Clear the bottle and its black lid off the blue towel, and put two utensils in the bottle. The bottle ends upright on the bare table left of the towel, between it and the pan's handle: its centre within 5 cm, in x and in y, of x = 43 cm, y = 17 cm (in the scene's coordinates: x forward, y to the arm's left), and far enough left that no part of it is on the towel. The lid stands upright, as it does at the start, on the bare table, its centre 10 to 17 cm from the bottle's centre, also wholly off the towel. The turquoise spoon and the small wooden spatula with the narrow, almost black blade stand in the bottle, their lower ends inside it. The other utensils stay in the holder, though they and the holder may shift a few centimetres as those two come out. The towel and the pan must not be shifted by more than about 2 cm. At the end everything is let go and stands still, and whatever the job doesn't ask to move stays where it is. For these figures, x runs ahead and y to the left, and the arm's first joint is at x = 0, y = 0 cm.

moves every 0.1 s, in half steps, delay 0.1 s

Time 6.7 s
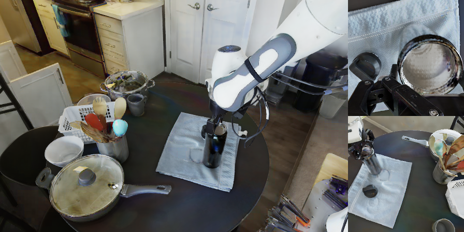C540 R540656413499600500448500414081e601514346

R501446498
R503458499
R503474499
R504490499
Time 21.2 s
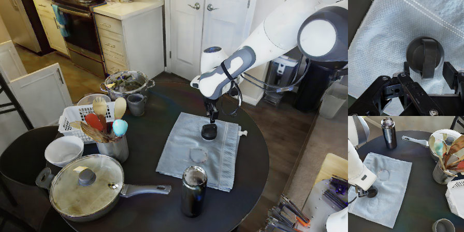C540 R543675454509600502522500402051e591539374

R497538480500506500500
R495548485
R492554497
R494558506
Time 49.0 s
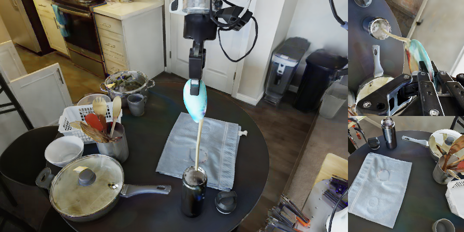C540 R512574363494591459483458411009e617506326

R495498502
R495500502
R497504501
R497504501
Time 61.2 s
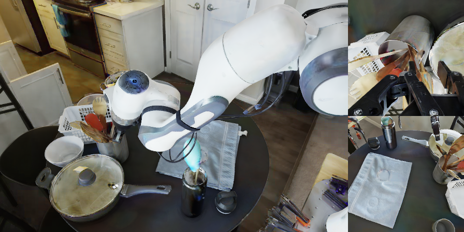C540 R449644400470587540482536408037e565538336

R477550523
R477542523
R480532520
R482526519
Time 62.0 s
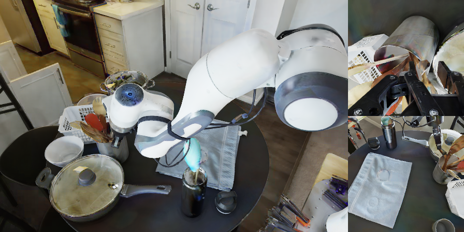C540 R446655405471586541481537409037e560547339

R490518509
R490518509
R492514505
R492508504
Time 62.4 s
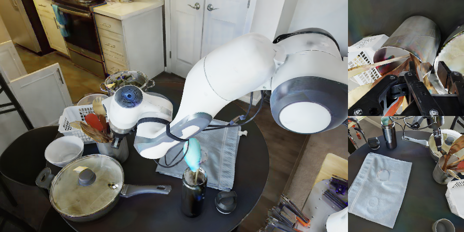C540 R445657406471586542481538409037e559549340

R494504500
R496502499
hold
hold
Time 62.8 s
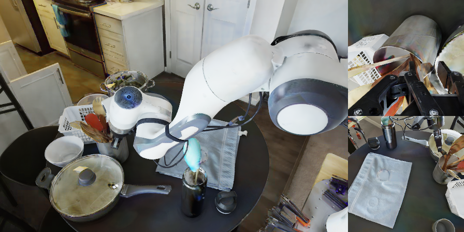C540 R444658407471586542481538409037e559550340

R498502499496502501463
R498502499497500501463
R500502500498500499465
R501502498498498499475
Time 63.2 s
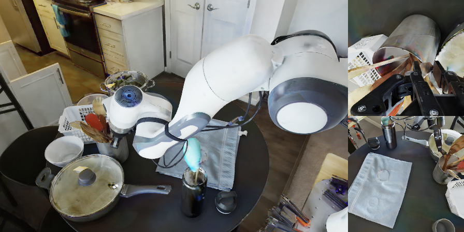C540 R444658407471587540479536409015e559550341

R501500498501498498485
R500500500501498498495
R500500500501498498495
R500500500501500498495
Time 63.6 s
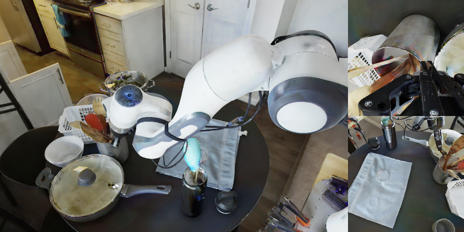C540 R444658406470587540480535409005e559550341

hold
hold
hold
hold
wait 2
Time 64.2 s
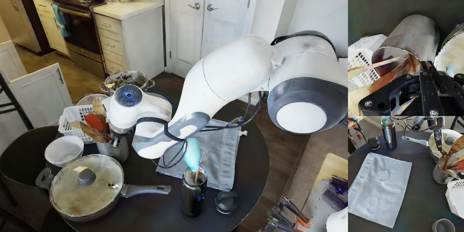C540 R444658406471587540480536409004e559551341

hold
hold
R500482489
R497466480
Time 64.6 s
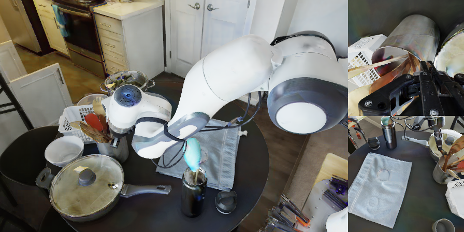C540 R444658406471587540480536409004e559550341

R493440466
R491418454
R493400444
R496392441
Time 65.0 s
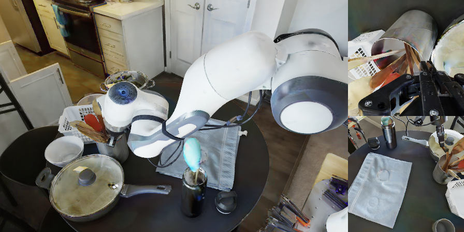C540 R441650402471587541481536409004e560547338

R498390440
R502394441
R504398442
R506400443
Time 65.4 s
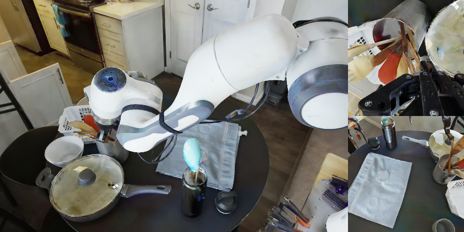C540 R438635394471587541482537409004e563541334

R506400443
R506400443
R511400440
R514400439
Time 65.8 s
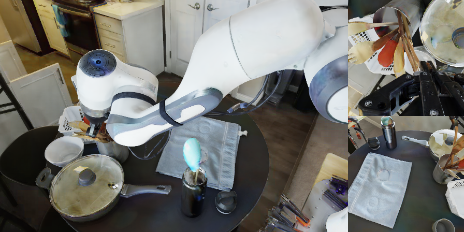C540 R436623387471587540482537409004e566535331

R531400437495508502495
R549400435492512504495
R573414446486518503495
R596432454480522503495
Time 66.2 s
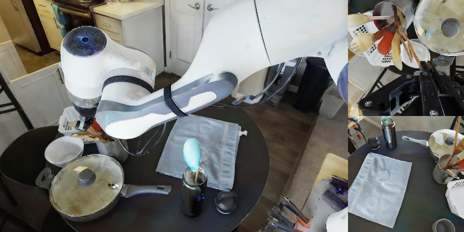C540 R437607377471587539479534408004e572528327

R612446462478526503495
R619454467476526502495
R623458466475528504495
R624458464475528504495
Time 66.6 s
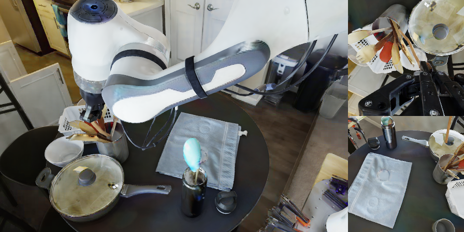C540 R449599372474591532469524408004e581520326

R598470472482520504495
R600474470482520504495
R603476469482522504495
R613476469480526503495
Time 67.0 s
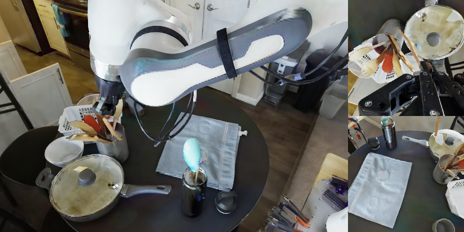C540 R459594369476593526460515410004e591514325

R594480477484520503495
R598480476483520505495
R605482474482522504495
R617484472480524503495
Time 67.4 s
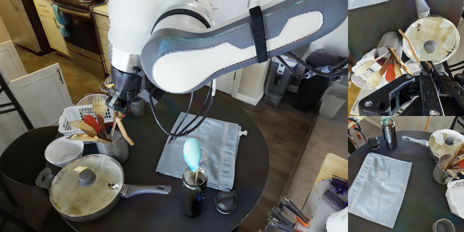C540 R468590366477595521453508412004e600510324

R596488477486518503495
R601488475486518503495
R606492473486520503495
R617494470482524504495
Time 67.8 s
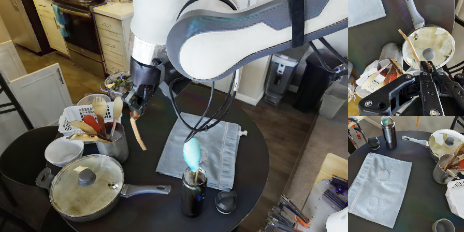C540 R479588363477596515447501415004e610507324

R596496477486520503495
R602496477486520503495
R606498477486520503495
R616500474483522505495
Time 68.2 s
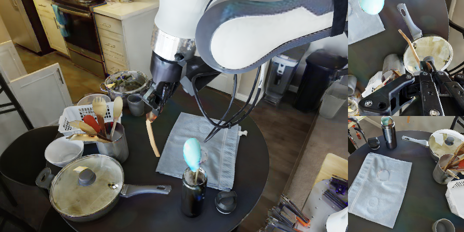C540 R490586360478597509440494420004e620505323

R595502479488518504495
R597502480490520505495
R595504479490520505495
R593508478489520502495
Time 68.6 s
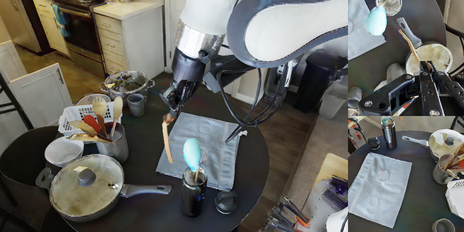C540 R501586357477597504435488425004e631504321

R588508481490518503495
R573506486492514504495
R564506489495514502495
R557508491495512502495
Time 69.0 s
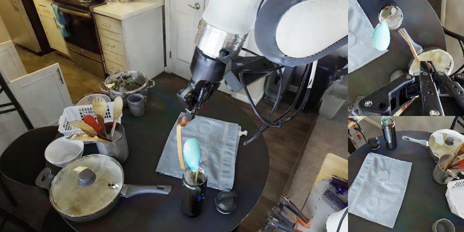C540 R510585354477597501432484429004e640505320

R551510493495512502495
R547510494495512502495
R544510495496512501495
R542508496496512501495
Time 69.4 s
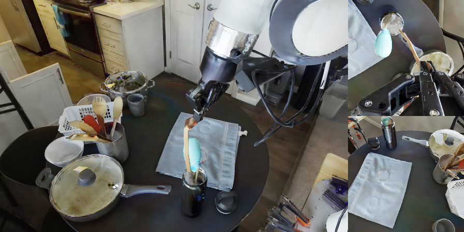C540 R514586353476597499430482431004e645506319

R542508496497512501495
R537508497497510501495
R532508499497510501495
R528508499499508502495
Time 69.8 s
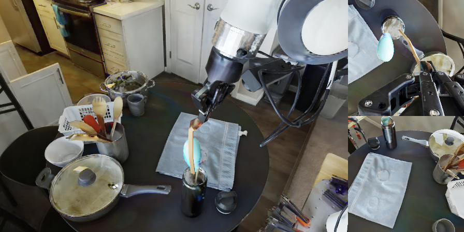C540 R517585352476597498429481432004e647507319

R525510503499508502495
R523510502500508500495
R520510503500508500495
R516508502500506500495
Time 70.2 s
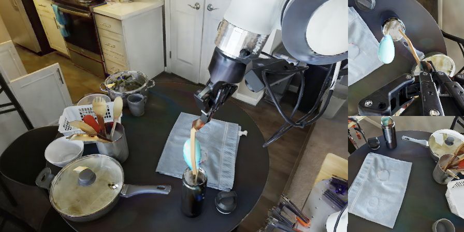C540 R518586352476597497428480434004e649507319

R512504502
R506500502
hold
R497500503
